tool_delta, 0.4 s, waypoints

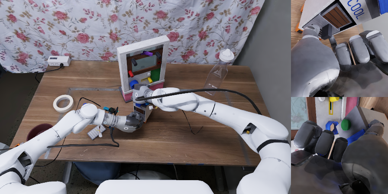R 14 789 570, 31 76 58, 87 1 -48, 70, tips -49 -129 235, -47 -216 236, -13 -144 135, 8 -147 132, 29 -154 129. L -27 882 511, 45 34 83, 88 0 -48, 30, tips -60 146 225, -60 186 225, -25 147 126, -5 153 128, 13 161 121. Camera 968, 1 81 59, 100 -2 0

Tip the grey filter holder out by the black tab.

R500500500500500500457t500501500i500500500m500500500 L499499501500500500498
